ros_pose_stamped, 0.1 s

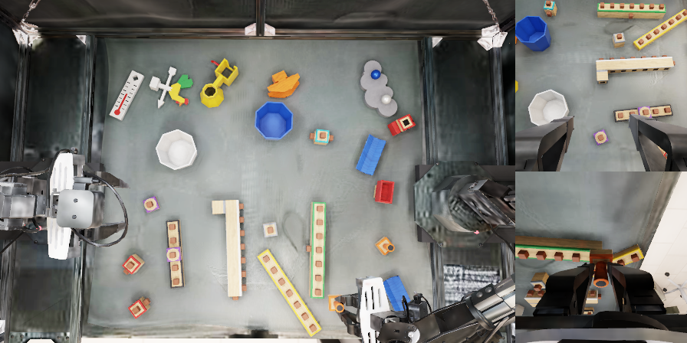R -220 -175 96, -1 34 -94, -100 -4 -1, 15. L -8 235 270, 0 -57 -82, -100 1 0, 55. Camera -8 10 864, 10 -1 -100, 1 -100 1
right_pose: {position: {x: -0.2199, y: -0.1745, z: 0.0960}, orientation: {x: -0.711, y: 0.682, z: 0.120, w: 0.121}}
right_gripper: {position: 0.0151}
left_pose: {position: {x: -0.0077, y: 0.2351, z: 0.2698}, orientation: {x: 0.672, y: -0.677, z: 0.211, w: 0.212}}
left_gripper: {position: 0.0547}

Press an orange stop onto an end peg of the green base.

right_pose: {position: {x: -0.2180, y: -0.1466, z: 0.1064}, orientation: {x: -0.696, y: 0.697, z: 0.124, w: 0.123}}
right_gripper: {position: 0.0000}
left_pose: {position: {x: -0.0080, y: 0.2353, z: 0.2696}, orientation: {x: 0.672, y: -0.677, z: 0.210, w: 0.213}}
left_gripper: {position: 0.0552}
